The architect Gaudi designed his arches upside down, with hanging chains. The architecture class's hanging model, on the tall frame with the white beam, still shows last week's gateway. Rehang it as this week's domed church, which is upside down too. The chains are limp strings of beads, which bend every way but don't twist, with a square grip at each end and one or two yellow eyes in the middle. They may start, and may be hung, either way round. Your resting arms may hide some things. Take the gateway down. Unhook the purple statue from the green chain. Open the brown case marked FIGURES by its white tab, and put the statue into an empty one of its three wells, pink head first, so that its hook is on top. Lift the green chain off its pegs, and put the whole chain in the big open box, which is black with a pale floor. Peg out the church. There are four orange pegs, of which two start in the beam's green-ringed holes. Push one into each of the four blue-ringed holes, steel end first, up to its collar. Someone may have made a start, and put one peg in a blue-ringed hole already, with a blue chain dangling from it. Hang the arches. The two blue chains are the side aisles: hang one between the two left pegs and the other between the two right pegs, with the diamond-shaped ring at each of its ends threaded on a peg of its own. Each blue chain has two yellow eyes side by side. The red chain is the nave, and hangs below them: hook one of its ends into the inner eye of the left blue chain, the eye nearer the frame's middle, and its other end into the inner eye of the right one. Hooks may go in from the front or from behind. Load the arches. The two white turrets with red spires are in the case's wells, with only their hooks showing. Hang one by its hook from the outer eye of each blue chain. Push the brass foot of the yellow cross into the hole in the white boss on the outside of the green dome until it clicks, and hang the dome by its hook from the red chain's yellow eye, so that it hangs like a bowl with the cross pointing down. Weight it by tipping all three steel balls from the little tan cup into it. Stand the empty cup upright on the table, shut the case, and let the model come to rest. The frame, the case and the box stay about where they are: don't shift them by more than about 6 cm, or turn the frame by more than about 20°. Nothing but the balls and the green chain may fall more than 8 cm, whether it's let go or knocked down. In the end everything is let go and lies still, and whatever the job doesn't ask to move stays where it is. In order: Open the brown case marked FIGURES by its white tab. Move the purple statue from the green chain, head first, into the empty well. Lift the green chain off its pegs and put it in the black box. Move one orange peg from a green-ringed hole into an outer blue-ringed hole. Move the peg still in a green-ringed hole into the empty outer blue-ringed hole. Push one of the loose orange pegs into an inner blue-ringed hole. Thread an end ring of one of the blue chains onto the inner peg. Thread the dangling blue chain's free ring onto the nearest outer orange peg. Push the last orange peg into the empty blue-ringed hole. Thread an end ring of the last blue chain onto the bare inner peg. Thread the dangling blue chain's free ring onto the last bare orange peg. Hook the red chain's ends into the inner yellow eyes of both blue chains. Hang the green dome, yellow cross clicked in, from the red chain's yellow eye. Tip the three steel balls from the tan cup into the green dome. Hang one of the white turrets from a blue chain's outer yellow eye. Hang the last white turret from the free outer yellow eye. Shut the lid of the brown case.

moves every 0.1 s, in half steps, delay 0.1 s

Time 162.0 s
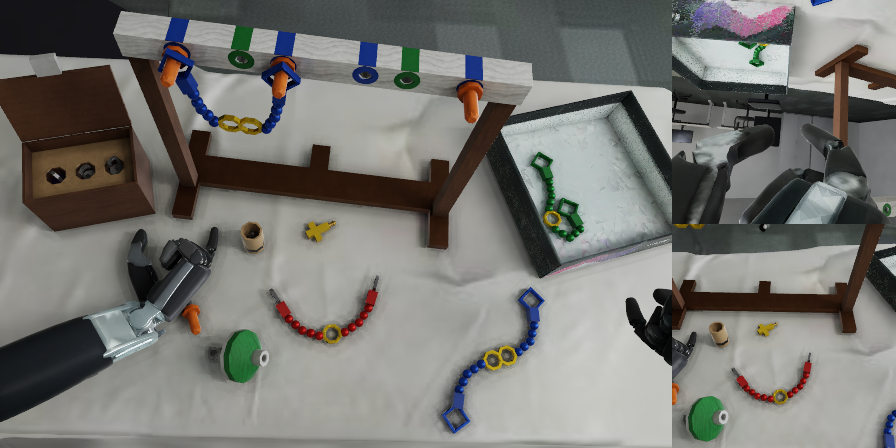C566 R601641292481556581404508473023e611577213 L455685329487517598599505512090e407639254

hold
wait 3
L491494499
L484486500
L478470499
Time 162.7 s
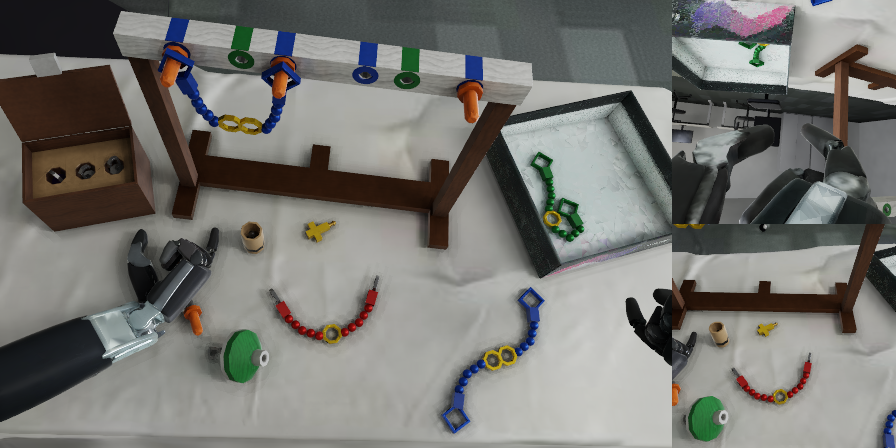C566 R601641292481556581404508473023e611577213 L454684328488517598599505512090e406638253

L479456497
L486444485495500497496
L495436472488498493500
L511458449469494482480
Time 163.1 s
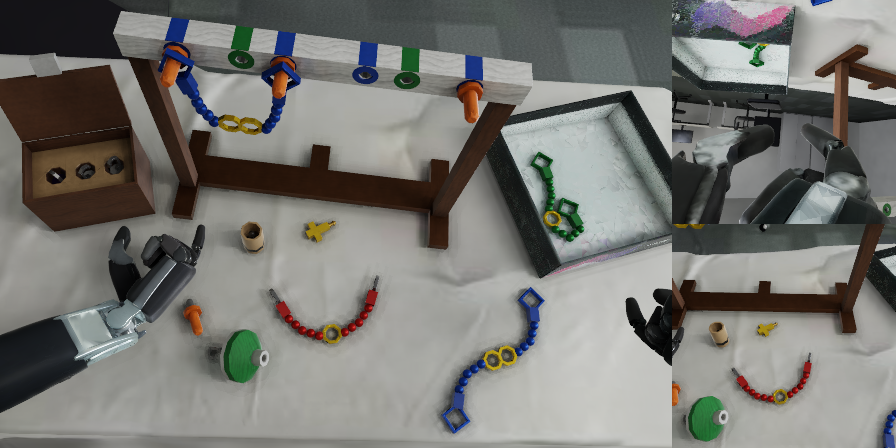C566 R601641292481556581404508473023e611577213 L451676325487522597599504512090e401632251

L525482429452490475481
L529494422449490473475
L527496425452490472483
L522496434458492476481
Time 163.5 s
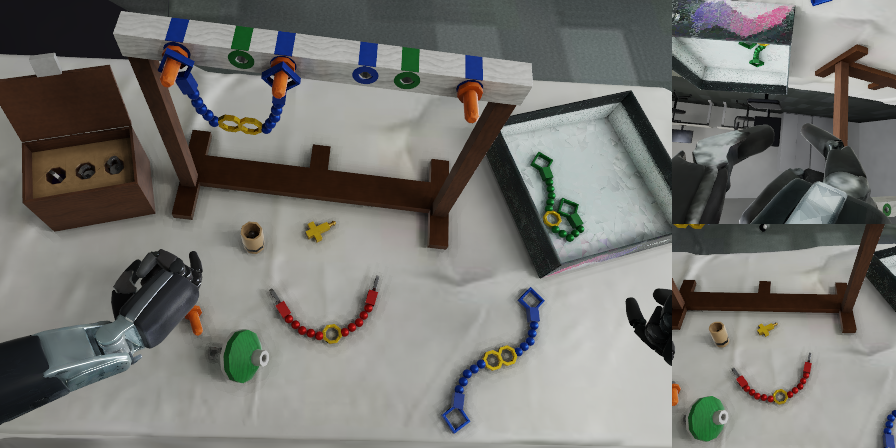C566 R601641292481556581404508473023e611577213 L457673309489560580597490522054e395627246

L520496445463492481488
L515498458471494486489
L512496468479496488494
L506498478486496492495
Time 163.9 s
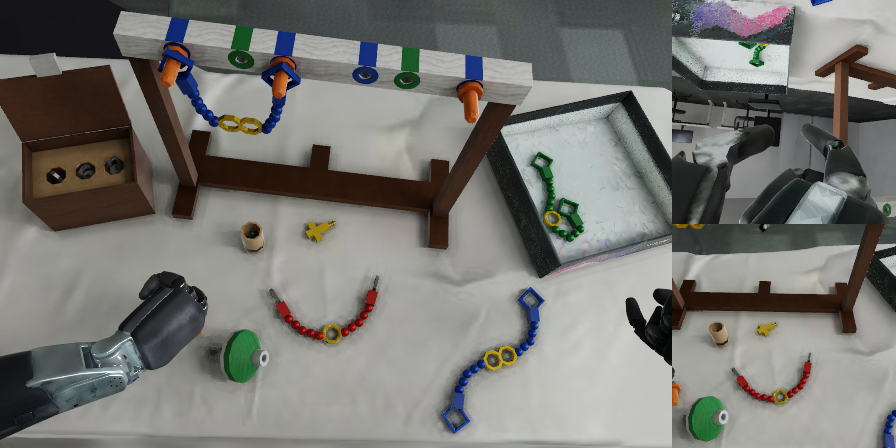C566 R601641292481556581404508473023e611577213 L460672300493576565595485528036e394626244

L504498489491498495500
L501498494
hold
hold
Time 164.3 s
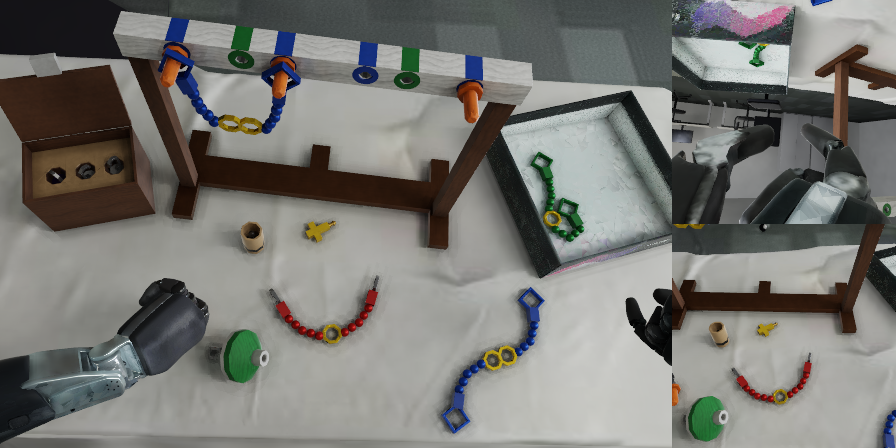C566 R601641292481556581404508473024e611577213 L461672297495580560594484530031e393626243

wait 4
L504508498495498497500
L507514492491496495500
L513528485483494490500
L517538478474492485500
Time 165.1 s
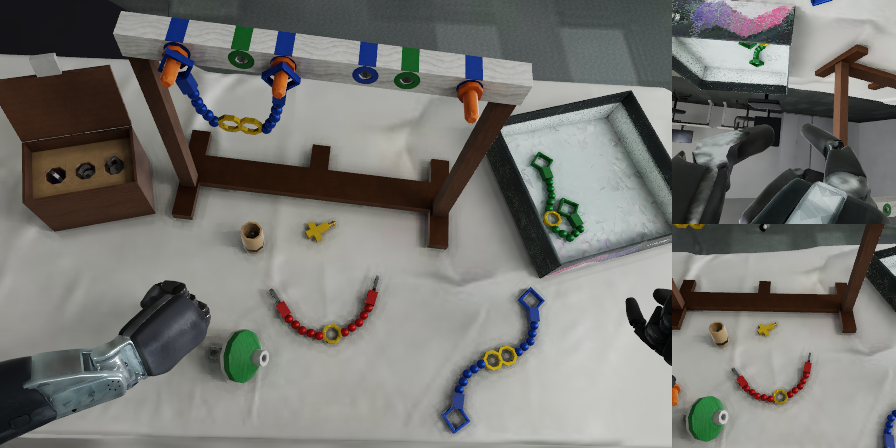C566 R601641292481556581404508473024e611577213 L462674295496583555593483533031e394627243

L515538486479494488500
L511536497488496493500
L506532506495498497500
L503528511
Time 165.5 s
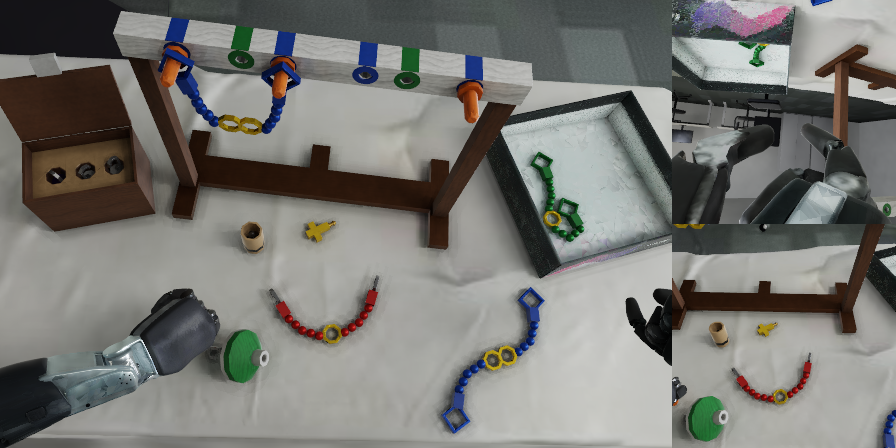C566 R601641292481556581404508473024e611577213 L464681294500589545590481539031e396632243

L501522510
L501516505
L502510501498500499491
L503504499498502499491
